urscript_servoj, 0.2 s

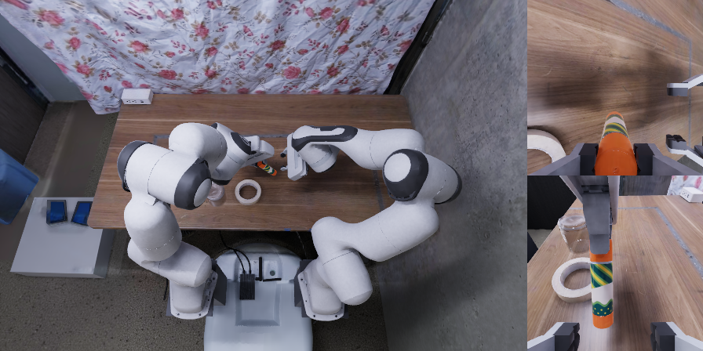R joints -70 35 75 -148 28 157 -69, 439 -101 142, 1 70 -71, 100 -1 0, 50. L joints -22 9 -5 -141 -71 147 82, 426 -6 148, 0 -59 -80, 0 -80 59, 25. Camera -198 -36 1257, 46 1 -89, 1 -100 -1
servoj([-1.2255, 0.6184, 1.3145, -2.5760, 0.4891, 2.7416, -1.2090]) # right
rq_move(93) # right
servoj([-0.3781, 0.1602, -0.0812, -2.4585, -1.2400, 2.5582, 1.4226]) # left
rq_move(172) # left

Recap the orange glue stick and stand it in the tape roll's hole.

servoj([-1.4046, 0.5634, 1.4117, -2.5844, 0.4688, 2.6230, -1.2192]) # right
rq_move(92) # right
servoj([-0.4353, 0.0874, -0.0745, -2.5504, -0.9287, 2.6833, 1.1142]) # left
rq_move(206) # left
